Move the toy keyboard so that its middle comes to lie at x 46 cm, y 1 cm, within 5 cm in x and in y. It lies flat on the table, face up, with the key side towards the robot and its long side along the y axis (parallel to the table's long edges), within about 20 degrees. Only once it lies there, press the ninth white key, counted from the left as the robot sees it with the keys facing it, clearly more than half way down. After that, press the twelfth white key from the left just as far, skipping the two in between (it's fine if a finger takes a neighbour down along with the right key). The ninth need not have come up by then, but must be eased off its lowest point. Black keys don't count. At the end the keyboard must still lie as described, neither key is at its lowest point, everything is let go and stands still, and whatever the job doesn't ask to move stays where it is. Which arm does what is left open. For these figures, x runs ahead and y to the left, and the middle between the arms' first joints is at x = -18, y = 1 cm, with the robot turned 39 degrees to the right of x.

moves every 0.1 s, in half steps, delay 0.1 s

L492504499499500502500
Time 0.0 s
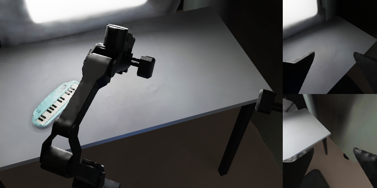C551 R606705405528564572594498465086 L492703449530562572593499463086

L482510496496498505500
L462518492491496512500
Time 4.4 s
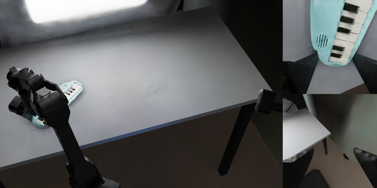C551 R606705405528564572594498465086 L405775435499600501593501464066

L500492500
L500484500
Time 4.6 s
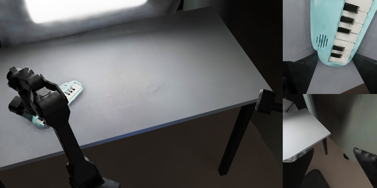C551 R606705405528564572594498465086 L405774435499600501593501464066

L500474500
L499468502
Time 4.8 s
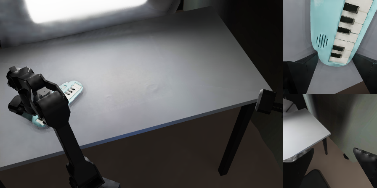C551 R606705405528564572594498465086 L405773434499600500593501464066

L499470502
L499476502
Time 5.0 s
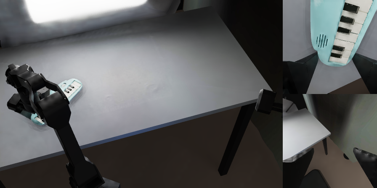C551 R606705405528564572594498465086 L404770434499600500593501464066

L499488502
L497494501
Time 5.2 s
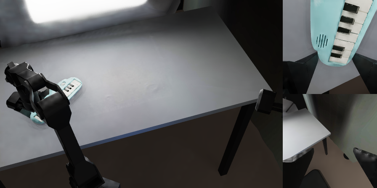C551 R606705405528564572594498465086 L404768435499600500593501464066

hold
hold
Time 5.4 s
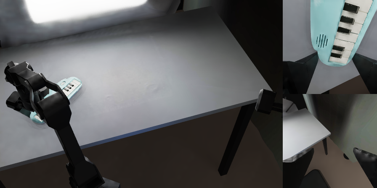C551 R606705405528564572594498465086 L404768435499600500593501464066

L505498508
L510496512500504500490
L520498527500510500490
L528498538500514500490
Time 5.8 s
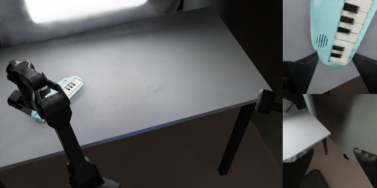C551 R606705405528564572594498465086 L406768436499600500593501462066

L543496557500522500490
L551496568500526500490
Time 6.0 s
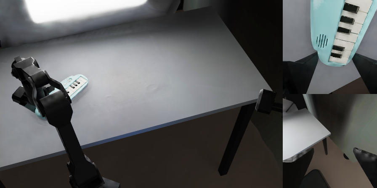C551 R606705405528564572594498465085 L409768441499600500590501457066

L559496577502528501490
L560498580500530500490
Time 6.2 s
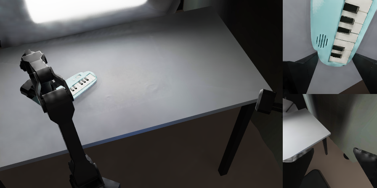C551 R606705405528564572594498465085 L415767448499600500586501449066

L562496581500530500490
L561496582500530500490
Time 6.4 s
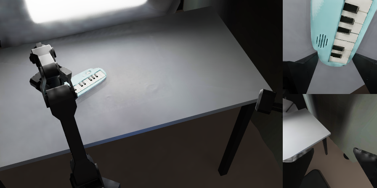C551 R606705405528564572594498465085 L421767456499600500580501440066

L560494580502530501490
L562494581502530501490
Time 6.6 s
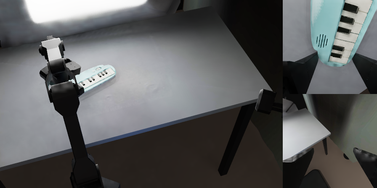C551 R606705405528564572594498465085 L427767464499600500574501432066

L559496575500528500490
L554496571500526500490
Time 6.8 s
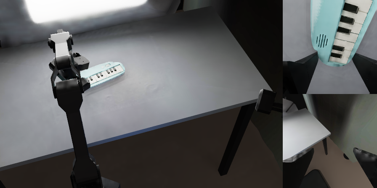C551 R606705405528564572594498465085 L433767472499600500566501425066

L546500560500524500490
L539502551500520500490
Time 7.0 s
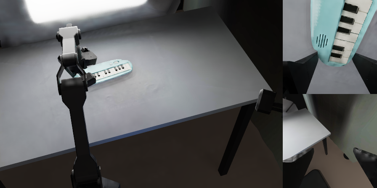C551 R606705405528564572594498465085 L438767478499600500559501420066

L527510536500514500490
L520512527500510500490
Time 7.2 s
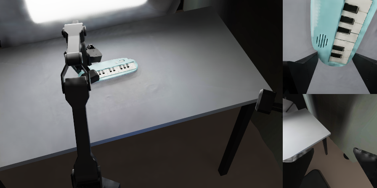C551 R606705405528564572594498465085 L442768483499600500554501416066

L508522512
L503528503
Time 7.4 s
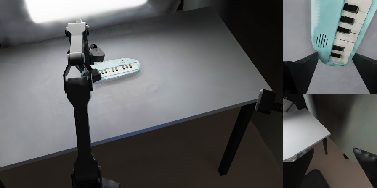C551 R606705405528564572594498465085 L444770485499600500552500414066

L500524500
L500516500
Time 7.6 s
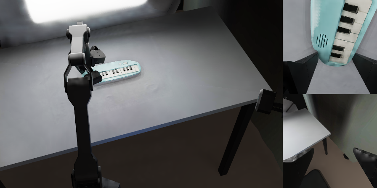C551 R606705405528564572594498465085 L444773485499600500551500414066

L500506500
hold
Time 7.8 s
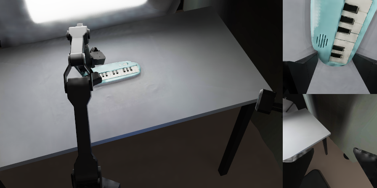C551 R606705405528564572594498465085 L444774485500600500551500414066

hold
hold
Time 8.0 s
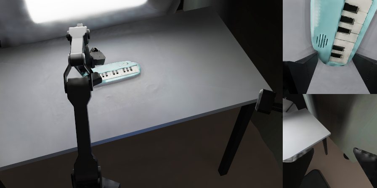C551 R606705405528564572594498465085 L444774485500600500551500414066

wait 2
L500500500498500499520
L500500500498500499520
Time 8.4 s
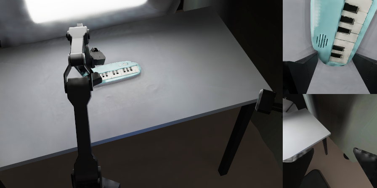C551 R606705405528564572594498465085 L444774485500600500551500414067

L499500502500500500519
hold
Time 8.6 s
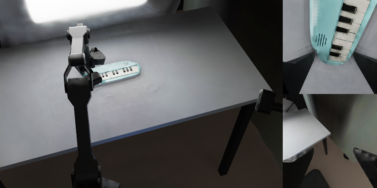C551 R606705405528564572594498465085 L444774485500600499551500414086

hold
hold
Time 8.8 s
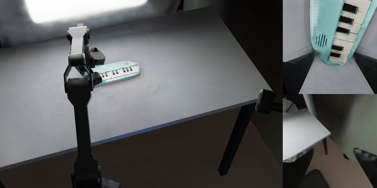C551 R606705405528564572594498465085 L444774485500600500551500414086

hold
L500488500
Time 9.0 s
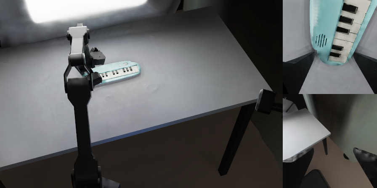C551 R606705405528564572594498465085 L444774485500600500551500414086

L500478500502498501500
L502458501504500500500
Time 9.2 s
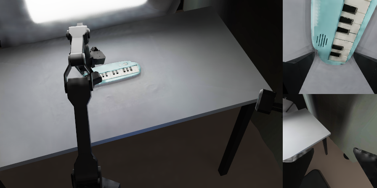C551 R606705405528564572594498465085 L444773485500600500551500414086

L501442503508502501500
L519450505510504502500
